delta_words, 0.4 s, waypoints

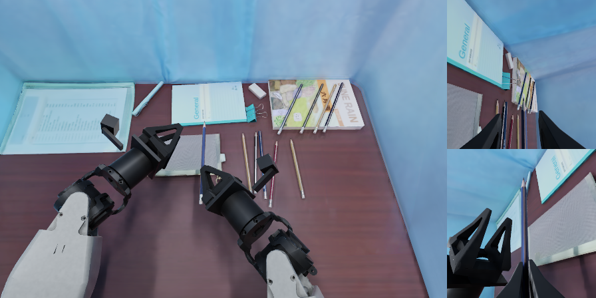R -31 438 159, -57 30 77, 44 90 -2, 6. L -99 426 239, 58 24 78, 37 -93 1, 35. Camera 553, 0 90 43, 100 0 0

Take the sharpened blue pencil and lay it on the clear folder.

R left 17 up 1 away 2 tipaway 1 ccw 1 tipleft 3 close 6 L left 1 down 1 near 1 cw 1 open 1
